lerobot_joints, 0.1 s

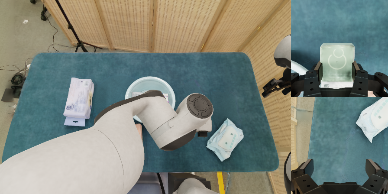R joints -20 6 -14 -119 -8 115 95, 419 -565 230, -21 -3 -98, -16 99 0, 82. L joints -58 4 2 -137 -1 142 -6, 275 -163 140, -1 0 -100, -100 7 1, 42. Camera 151 -29 839, 37 1 -93, 3 -100 0
{"right_j1.pos": -20.3, "right_j2.pos": 5.6, "right_j3.pos": -13.6, "right_j4.pos": -118.9, "right_j5.pos": -7.5, "right_j6.pos": 115.2, "right_j7.pos": 95.3, "right_grip.pos": 97, "left_j1.pos": -58.5, "left_j2.pos": 4.4, "left_j3.pos": 2.1, "left_j4.pos": -137.3, "left_j5.pos": -1.2, "left_j6.pos": 141.6, "left_j7.pos": -6.4, "left_grip.pos": 50}

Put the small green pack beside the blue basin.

{"right_j1.pos": -20.3, "right_j2.pos": 5.6, "right_j3.pos": -13.6, "right_j4.pos": -118.9, "right_j5.pos": -7.5, "right_j6.pos": 115.2, "right_j7.pos": 95.3, "right_grip.pos": 97, "left_j1.pos": -59.8, "left_j2.pos": 9.4, "left_j3.pos": 0.9, "left_j4.pos": -137.1, "left_j5.pos": -0.7, "left_j6.pos": 146.3, "left_j7.pos": -9.1, "left_grip.pos": 12}
